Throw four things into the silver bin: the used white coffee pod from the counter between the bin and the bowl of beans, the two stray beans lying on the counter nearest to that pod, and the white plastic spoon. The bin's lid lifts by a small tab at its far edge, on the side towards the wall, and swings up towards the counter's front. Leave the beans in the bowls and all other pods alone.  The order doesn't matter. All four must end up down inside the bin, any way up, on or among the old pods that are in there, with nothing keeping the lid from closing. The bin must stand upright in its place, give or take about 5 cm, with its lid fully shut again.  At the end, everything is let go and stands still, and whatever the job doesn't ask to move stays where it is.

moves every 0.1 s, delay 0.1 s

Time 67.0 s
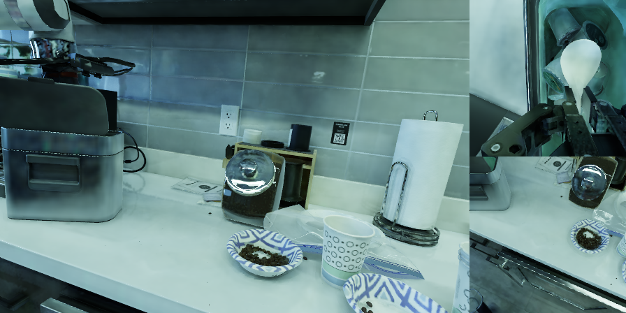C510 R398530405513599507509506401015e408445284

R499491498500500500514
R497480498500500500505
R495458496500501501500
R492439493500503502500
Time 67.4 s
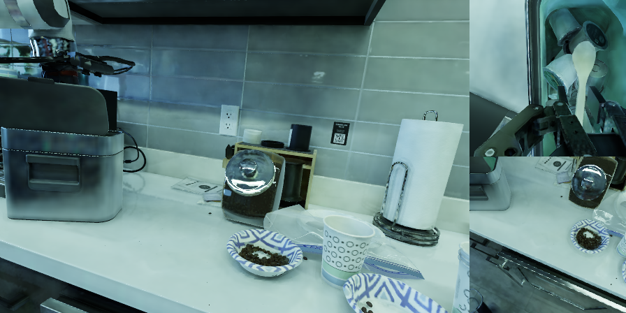C510 R398527406513599507509506401029e408444283

R491424487503512508500
R489418483505521514500
R491425477507529520500
R495434473508534523500
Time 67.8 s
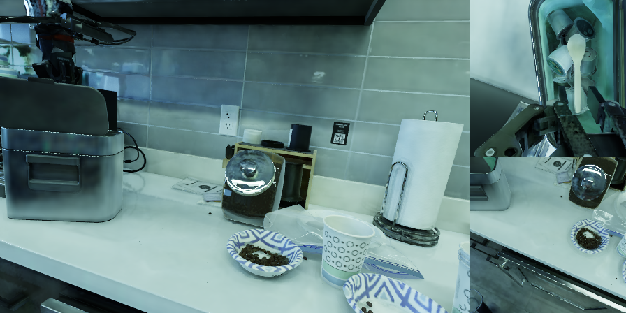C510 R395504403506599512491512401028e407440276

R497453464507536522500
R497469456505536521500
R495488449503533517500
R493500444502531515500
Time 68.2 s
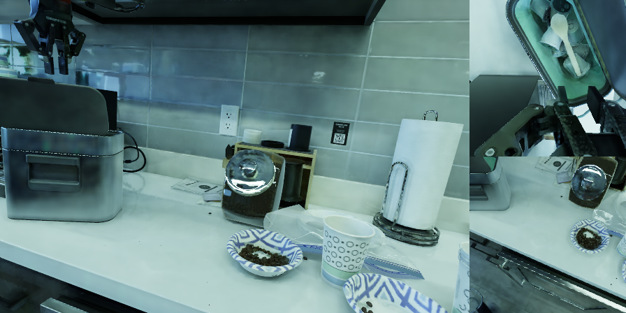C510 R394490395490598519454512412028e407433263

R493508445501527512500
R494511448501524510500
R497510457501519508500
R498509465501515506500
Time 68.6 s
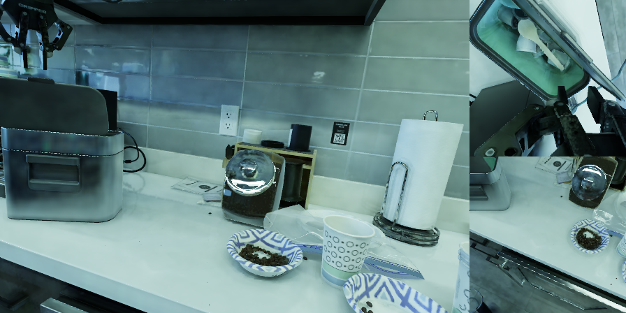C510 R391491382485597521433506426028e404428249

R500506477502509504500
R500505486502505503500
R500503492502503503500
R500503496501502502500
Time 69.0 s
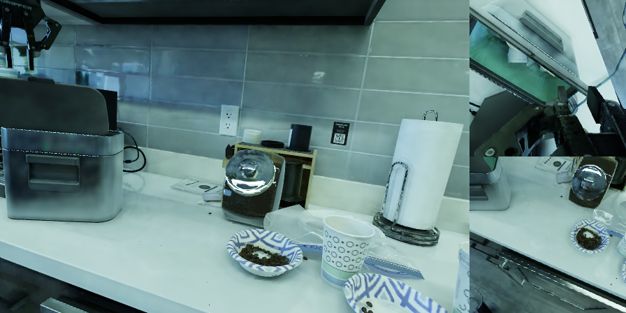C510 R391492376485596523428505431028e402427242

R500502498
R499502499
R499501499
R498501499
